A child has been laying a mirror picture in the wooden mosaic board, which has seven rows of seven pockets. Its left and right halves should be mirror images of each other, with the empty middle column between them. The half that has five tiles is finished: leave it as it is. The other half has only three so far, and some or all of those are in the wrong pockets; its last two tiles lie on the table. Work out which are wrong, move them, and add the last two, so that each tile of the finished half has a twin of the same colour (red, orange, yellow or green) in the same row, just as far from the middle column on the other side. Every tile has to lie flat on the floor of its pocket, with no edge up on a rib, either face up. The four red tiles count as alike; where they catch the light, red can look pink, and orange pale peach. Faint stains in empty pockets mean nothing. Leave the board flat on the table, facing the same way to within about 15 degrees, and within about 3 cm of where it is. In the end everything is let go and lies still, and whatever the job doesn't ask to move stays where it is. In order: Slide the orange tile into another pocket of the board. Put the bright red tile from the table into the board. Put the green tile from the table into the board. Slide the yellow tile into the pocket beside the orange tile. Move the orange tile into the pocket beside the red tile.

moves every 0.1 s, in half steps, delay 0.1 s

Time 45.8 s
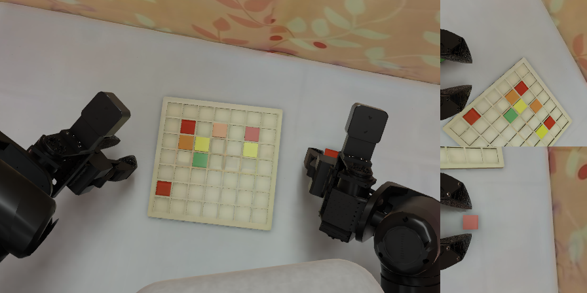C579 R550746296511591540595502469038e561688194 L461738297531591529567501426033e400675219

R504504497 L477498494500488500500e500498478
L474500493500486500500
Re542494506 L479500496500488500500
Re550492507 L485502495500492500500
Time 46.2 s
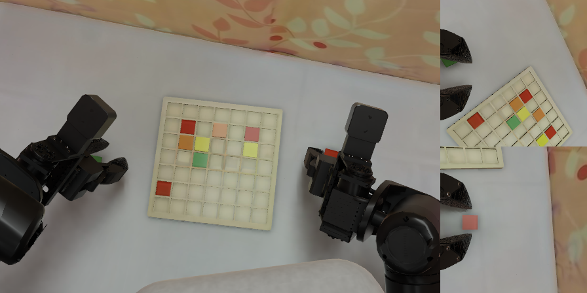C579 R550747296511591540595502470038e566688195 L457738296528591531573501432033e400675215

R506502497 L487500498500494500500
L487500498500494500500
L487500498500494500500
Re538492507 L487500496500494500500
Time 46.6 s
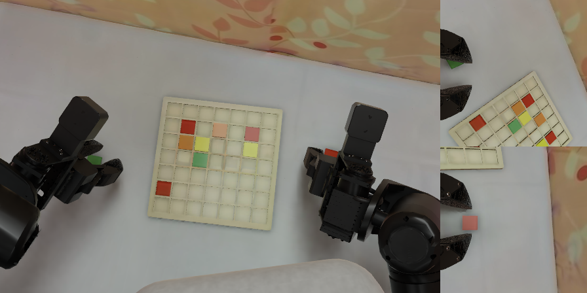C579 R551747295512591540596501470038e571687195 L454738296528591532576500434033e401676212

Re538492507 L487500498500494500500
L492502500
hold
hold
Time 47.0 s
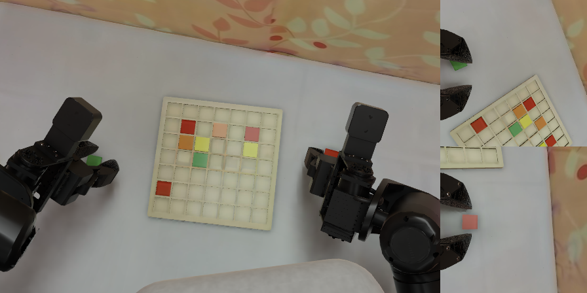C579 R551747295512591540596500470038e574686196 L453738295527591533577500436033e402676211

hold
hold
hold
hold
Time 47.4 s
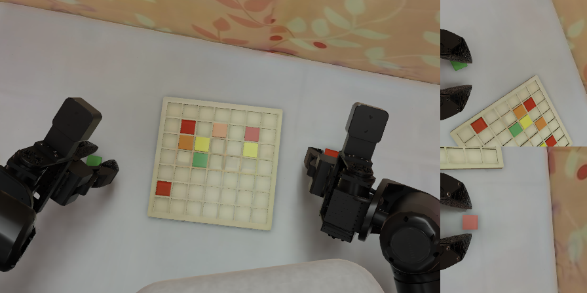C579 R551747295512591540595501470038e575686196 L453738295527591533577500436033e402676211

hold
hold
R500506502
R502512502
R502512502
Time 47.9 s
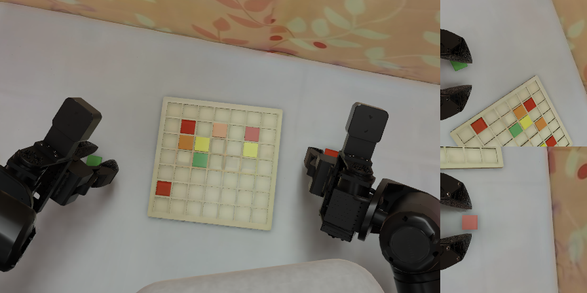C579 R551748296512591540595501470038e576686196 L453738295527591533577500436033e402676211

R502512502
R503510504e520496508
R502508502e522494508
R502508500
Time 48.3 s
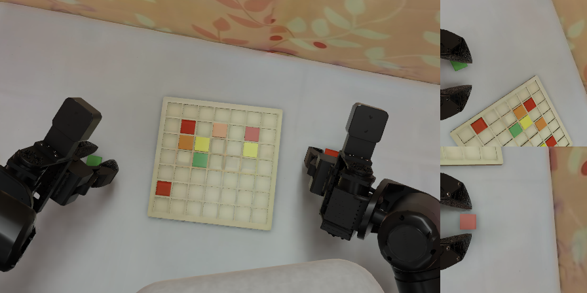C579 R552750296512591540595500470038e577686196 L453738295527591533577500436033e402676211

R498506498
R498504500
hold
hold
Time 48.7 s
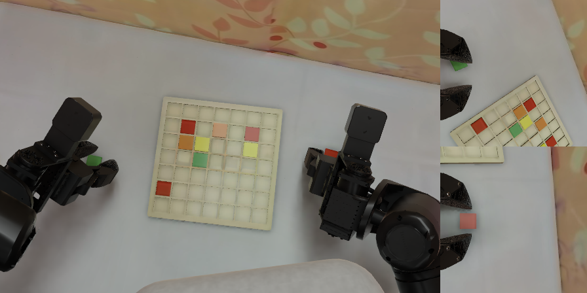C579 R551751296512591540595500470038e578685197 L453738295527591533577500436033e402676211

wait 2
R500500500500498500494
R500500500500498500494
R500500500500500498488
R500500500500500500488
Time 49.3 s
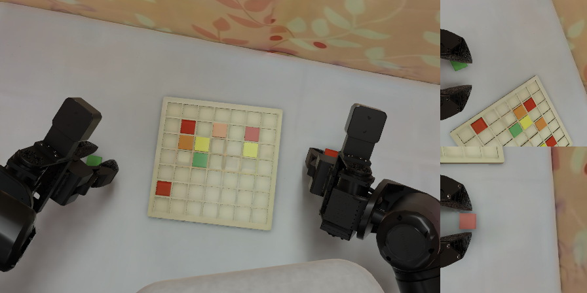C579 R551751296512591540596500471031e578685197 L453738295527591533577500436033e402676211

R498500500500500500488
R502500500500500500488
R502500500500500500488
R502500500500500500494
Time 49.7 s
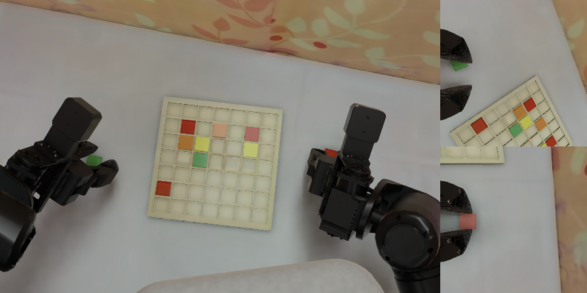C579 R551751296512591540596500471023e578685197 L453738295527591533577500436033e402676211

R502500500500500500494
R500488500500500500494
R500476500500500500504
R471460485500496500500
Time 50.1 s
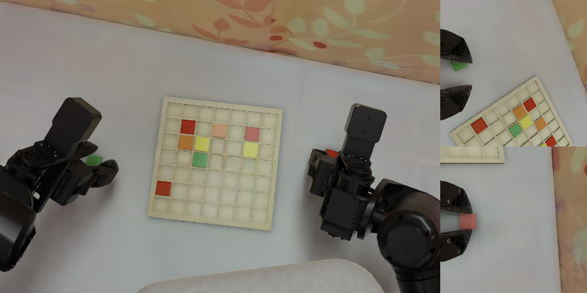C579 R552749295512591539596500471023e578686196 L453738295527591533577500436033e402676211

R441450470502490500500
R423466462500488502500
R429486461500490502500
R436494465500492502500
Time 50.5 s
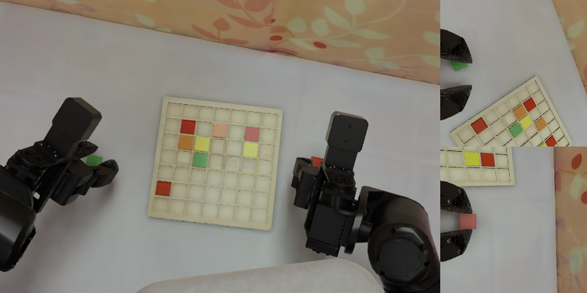C579 R540742289510591541597499477023e574686194 L453738295527591533577500436033e402676211

R438498463500492502500
R438502463500492502500e489500484
R440504465498492502500e490500488
R463504477
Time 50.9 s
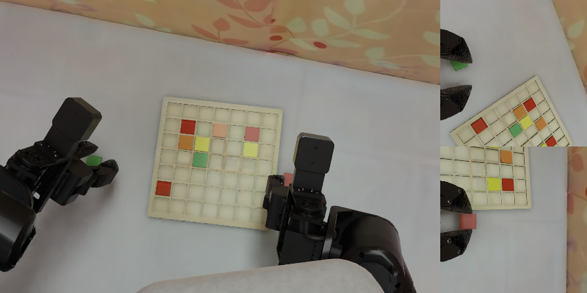C579 R528743282507591541598500482023e571686190 L453738295527591533577500436033e402676211

R473508485
R473512487500498500500
R470516483500494500500
R477514486
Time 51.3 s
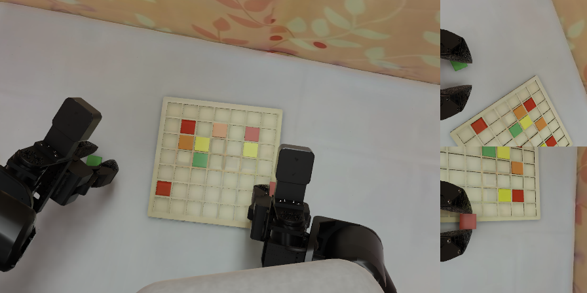C579 R524744280507591542599500484023e570687189 L453738295527591533577500436033e402676211

R483512487
R486510490
R488508492498498502500e507500503
R488508492e509500504
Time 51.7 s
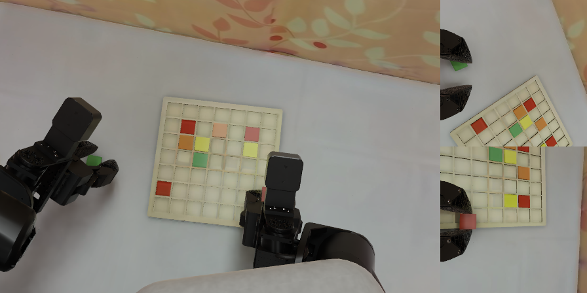C579 R521746278506591541599500485023e570686188 L453738295527591533577500436033e402676211

R491508496
R489506496500498498500
R491504496
R493502497
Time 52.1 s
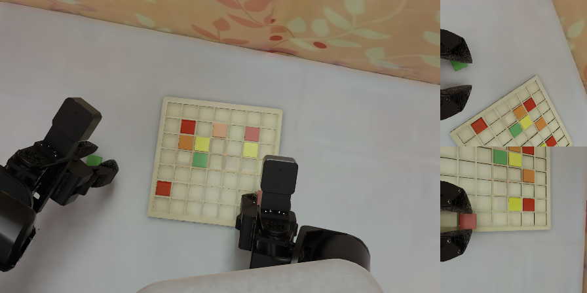C579 R520748277506591541599500486023e570686189 L453738295527591533577500436033e402676211

hold
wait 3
R496504499
R496508499
R498510498
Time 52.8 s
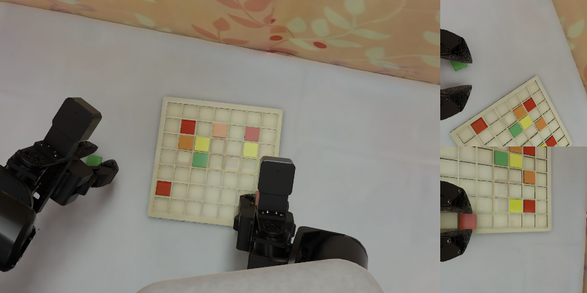C579 R519748277506591541599500486023e570686189 L453738295527591533577500436033e402676211

R498508498
R500504498
hold
hold
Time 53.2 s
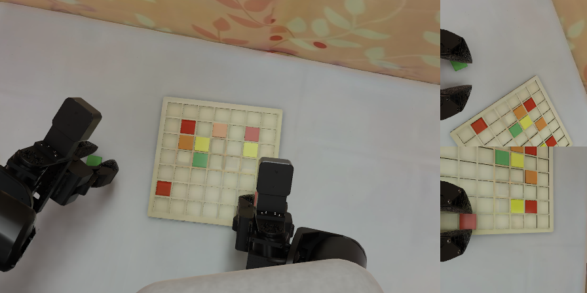C579 R519749277506591541599500486023e570686189 L453738295527591533577500436033e402676211

hold
R500502500e511498504
Re511498506
hold
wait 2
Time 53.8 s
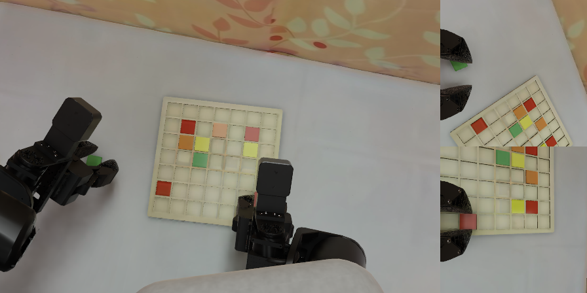C579 R519750277506591541599500486023e571686189 L453738295527591533577500436033e402676211

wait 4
R500500500500500500514
R500500500500500500511
R500500500500500502508
hold
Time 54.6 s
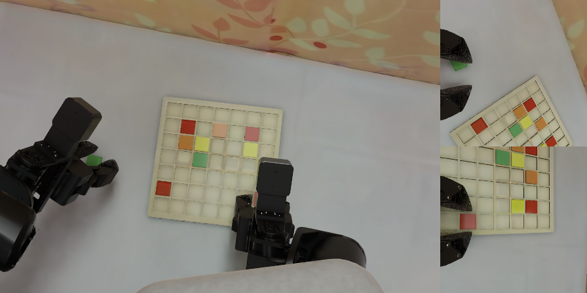C579 R519750277506591541599500486033e571686189 L453738295527591533577500436033e402676211

hold
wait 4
R500492500
R500484500
R500488500
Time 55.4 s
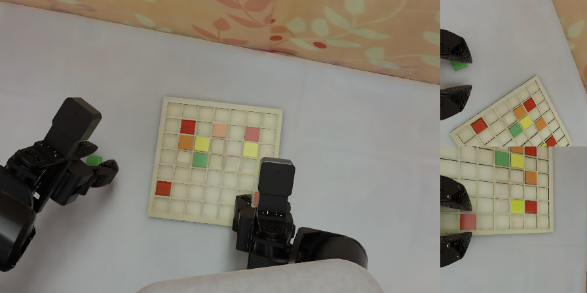C579 R519748277505591541599500486033e572686189 L453738295527591533577500436033e402676211

R498496500
hold
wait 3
R523484512502504498500 L493502497500490500500
R546468526504510497500 L485504497500480500505
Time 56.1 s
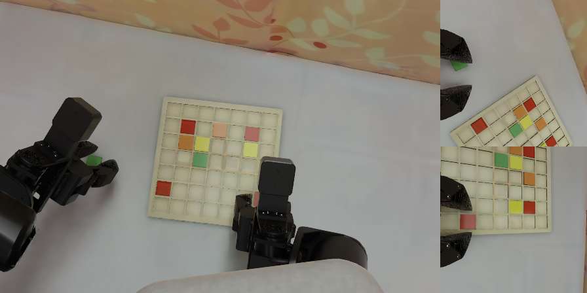C579 R520747277506591541599500485033e572686189 L452739296525591534579501439033e403676210

R551464533506512499500 L487504496500480500500
R556474536508512498500 L485508497498480500500
R562480537506514497500 L481512497498478500500e512506490
R564484539506514497500 L479514498498478500500
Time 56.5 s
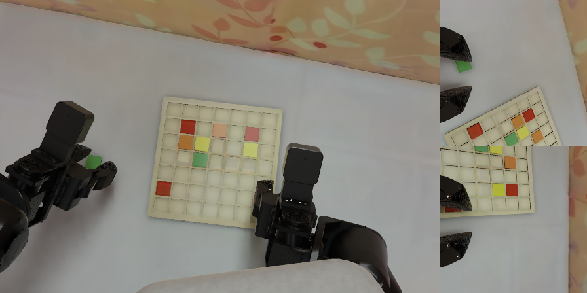C579 R531741284511589543597499476033e575686190 L449740295520591537587501451037e407678206

R563486541508512498500 L485516497500478500500
R564488539506512499500 L487518496500478500500
R564488539506514499500e505500507 L491518496500480498500
R567490540506514497500e502500508 L491518498500480498500
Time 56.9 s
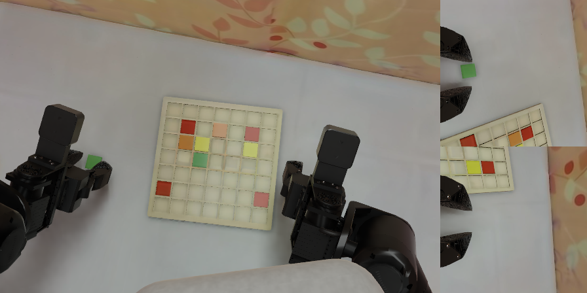C579 R544739292516587546595500468033e577685192 L446743295514590540594501465037e414681202

R564494537506514497500 L491520498498478500500
R558494536506512499500 L493518497498480500500
R539496523504508499500 L498510498500488498500e503498493
R534498520502506500500 L498504500e480492500
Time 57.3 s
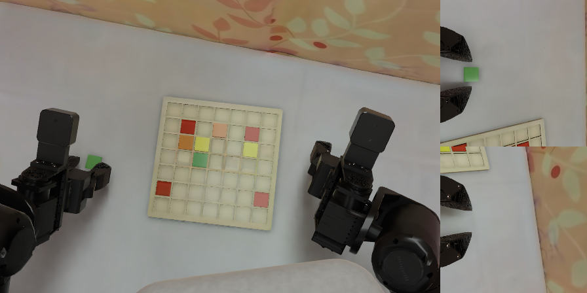C579 R554738297521586547592500460033e579685193 L446746294510591541597500477037e420682199

R532498518502506500500 L490504500
R534496520502506498500
R525498516502504500500
R523498514502504500500 Le474492505
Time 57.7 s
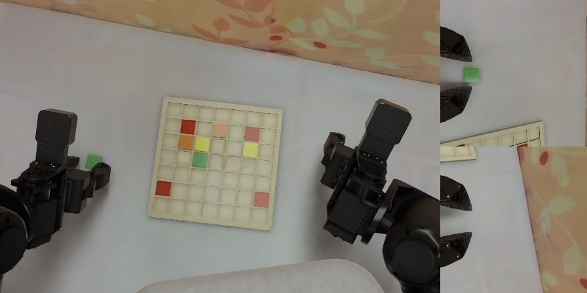C579 R560737301522585547590500457033e580685195 L445747294510591541597500477037e417681199

R520500510 Le469488506
R514498510502504500500 L493502497
R514498510
R512500508
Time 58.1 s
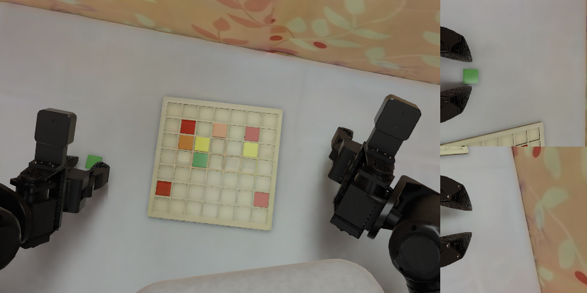C579 R562737302524585548590500455033e581685195 L445747294509591541597500477037e414680200

R512500508 Le465486509
R512498508502502500500 Le459482510
R509498506 L493504497
R507500505
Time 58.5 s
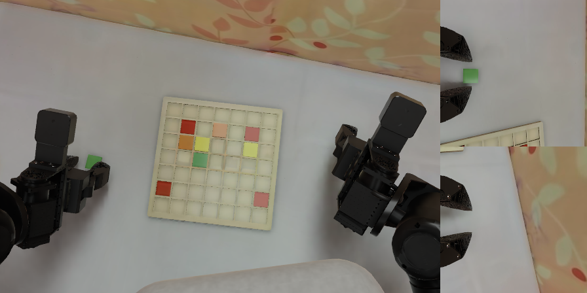C579 R564737303524584548589501455033e581685195 L444747294509591541597501477037e411679200

R505500503
R504500501
R504498501
R505498503
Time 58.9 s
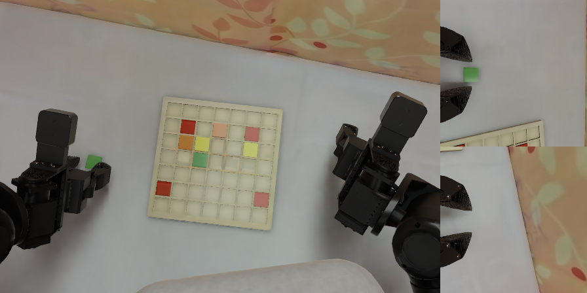C579 R564737303524584548589500455033e581684195 L445747294509591541597500477037e410679201

hold
hold
hold
hold
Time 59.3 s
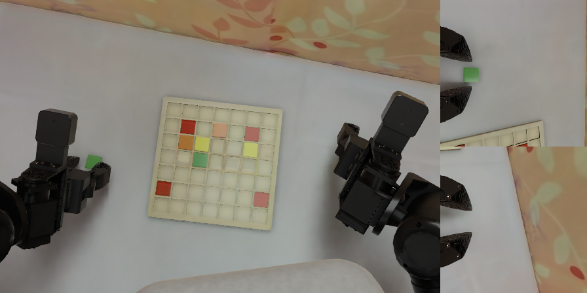C579 R564737303524584548589500455033e581684196 L445747294509591541597500477037e410679201

L501506504
L503510504
L503510506500498502500
L503508506e481492510
L503506506e475488509
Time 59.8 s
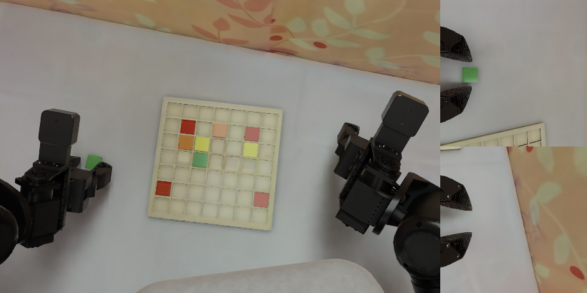C579 R564737303524584548589500455033e581684196 L446749295509591541598500479037e409678201

L496508501
L500508498
L502506500
L500504500e481490506
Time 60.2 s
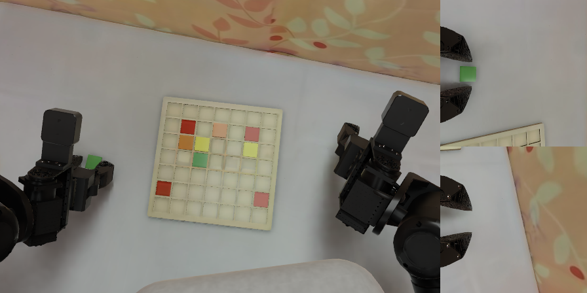C579 R564737303524584548589500455033e581684196 L445750295508591541598501478037e406677203

Le481490506
L496502499
hold
hold
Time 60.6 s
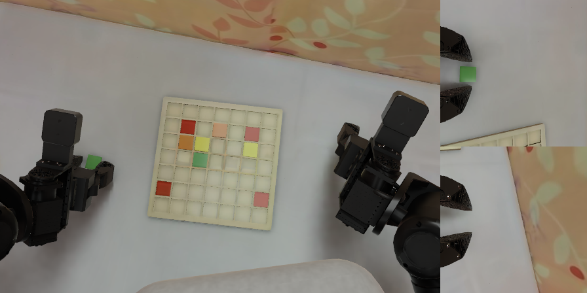C579 R564737303524584548589500455033e581684196 L445750295508591541598501478037e404676203

hold
L500500500500498500494
L500500500500498500494
L500500500500500498488
L500500500500500498488
L498500500500500500488
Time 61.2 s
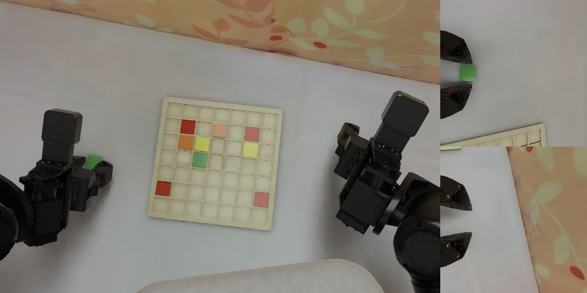C579 R564737303524584548589500455033e581684196 L445750295509591541598500478026e404676203

L500500500500500500488
L500500500500500500488
L498500500500500500489
L498502500500500500491
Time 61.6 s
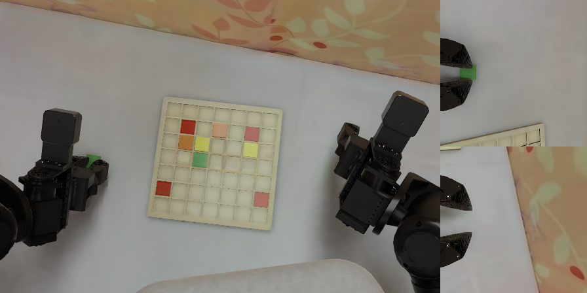C579 R564737303524584548589500455033e581684196 L446750295509591541598500479013e404676203

L498502500500500500493
L498502498500500502494
L500500498500500502495
hold
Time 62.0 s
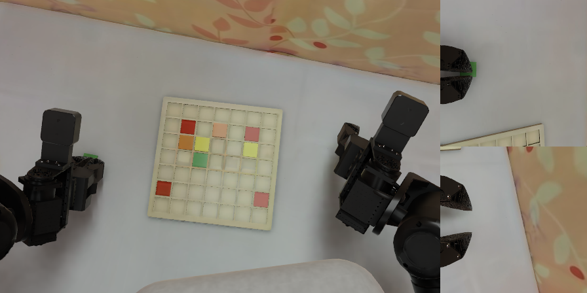C579 R564737303524584548589500455033e581684196 L445750295508591542598501479000e404676203

hold
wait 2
L502488500
L502476500
L535458503
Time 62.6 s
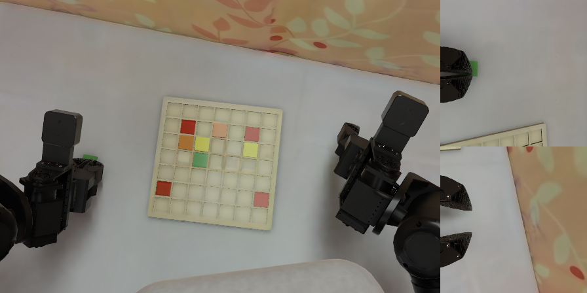C579 R564737303524584548589500455033e581684196 L445749294508591540598501478000e406677204

L571446507502496498500e551532521
L589458509503496495500e548530525
L581478507
L580486501500498498500
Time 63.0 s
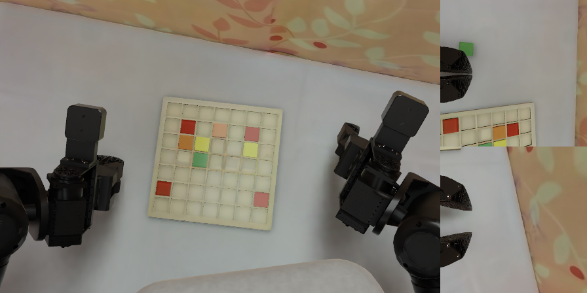C579 R564737303524584548589500455033e581684196 L459742294506591541598502481000e414682207

L582490501e533516522
L582492501501498496500e517510525
L575498498
L575498498500498500500
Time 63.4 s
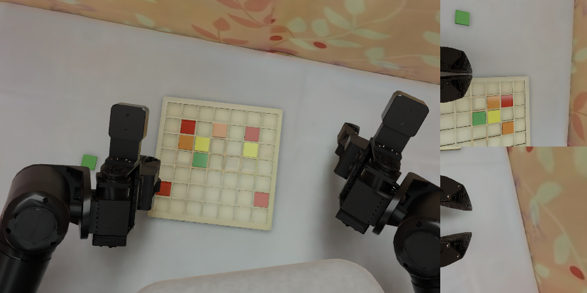C579 R564737303524584548589500455033e581684196 L476740294506591541598501482000e423686211

L580500501
L582500501e529510525
L577502499502498498500e521506526
L573508498
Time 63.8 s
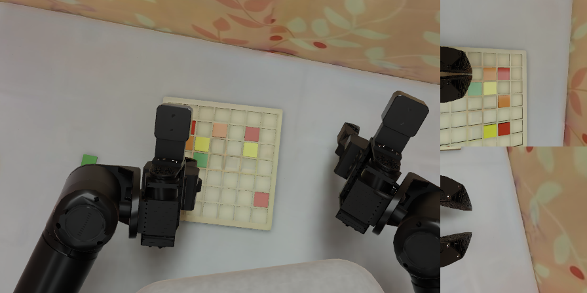C579 R564737303524584548589500455033e581684196 L489741294505591542599501484000e431688213

L571508497500498498500
L547504499
L535510501e506502519
L531516502e499500525
